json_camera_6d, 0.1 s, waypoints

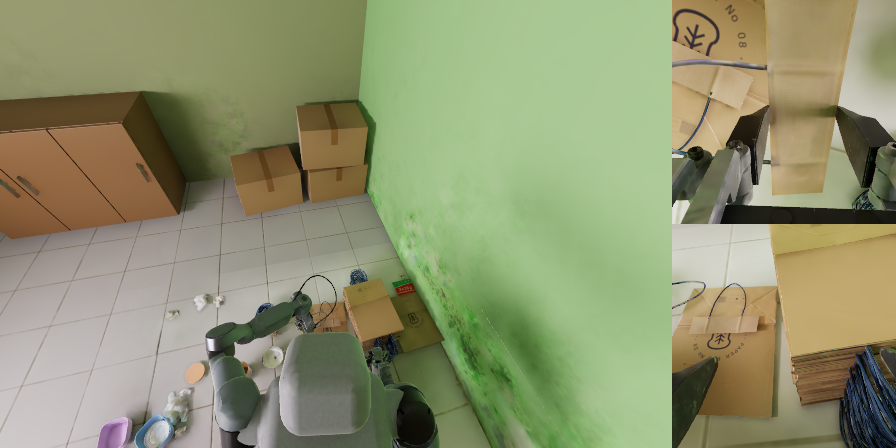R 151 576 1228, -18 -22 96, 98 -11 16, 101. L -166 556 1398, -3 65 76, -85 38 -36, 44. Camera 1545, 3 -66 -75
{"right": {"position": [0.151, 0.576, 1.228], "rotation": [-0.069, -0.969, -0.239, 0.981, -0.109, 0.159], "gripper": 0.101}, "left": {"position": [-0.166, 0.556, 1.398], "rotation": [0.522, 0.661, -0.539, -0.853, 0.381, -0.357], "gripper": 0.044}}

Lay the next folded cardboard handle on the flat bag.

{"right": {"position": [0.151, 0.576, 1.228], "rotation": [-0.069, -0.969, -0.239, 0.981, -0.109, 0.159], "gripper": 0.101}, "left": {"position": [-0.122, 0.561, 1.404], "rotation": [0.361, 0.703, -0.613, -0.932, 0.251, -0.260], "gripper": 0.036}}
